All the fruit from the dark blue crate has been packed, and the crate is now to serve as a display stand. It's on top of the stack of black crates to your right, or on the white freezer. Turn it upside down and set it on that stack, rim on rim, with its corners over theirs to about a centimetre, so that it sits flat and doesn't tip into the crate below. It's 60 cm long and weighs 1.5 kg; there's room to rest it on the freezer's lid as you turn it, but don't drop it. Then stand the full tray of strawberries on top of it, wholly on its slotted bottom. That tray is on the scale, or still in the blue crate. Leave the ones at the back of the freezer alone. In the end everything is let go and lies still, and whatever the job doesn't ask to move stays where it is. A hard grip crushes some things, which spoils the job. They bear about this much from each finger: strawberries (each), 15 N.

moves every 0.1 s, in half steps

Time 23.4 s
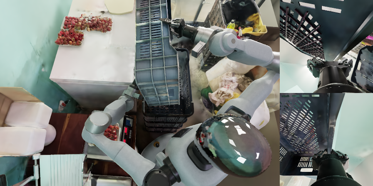C569 R521648397421518558478403500012e664668350 L514735397546469583557582499102e448690278

R500506503 L501466499e500474500
R500512503 L507474498
R500518503 L511480497
R499516501 L510480498
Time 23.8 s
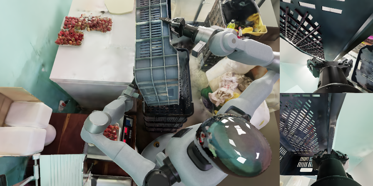C569 R521648397421518558478402500012e664668350 L513735397546470583557582498102e448688278

R499514501 L508478500
R499510501 L508476500504502496500
R500510500 L508476500
R500508500 L507478501
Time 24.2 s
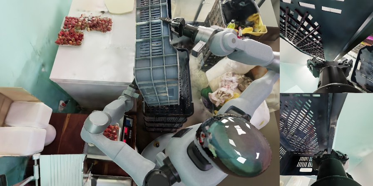C569 R521648397421518558478402500013e664668350 L514735397547470583557582498102e448688278

R499508499 L504480501
R499508499 L503482503
R499510499 L501484501
R499514499 L501488501
